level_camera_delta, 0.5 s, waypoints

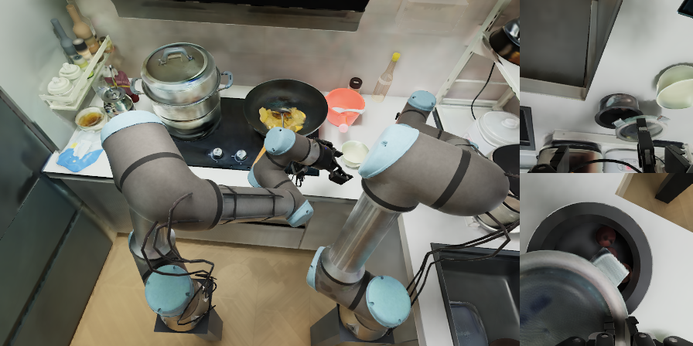R 500 945 679, 0 100 0, -94 0 -35, 13. L 288 810 555, 77 62 16, -20 0 98, 87. Camera 1031, 1 84 55, 100 -1 0

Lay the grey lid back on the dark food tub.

R492500462500500500487 L500500500500500500501
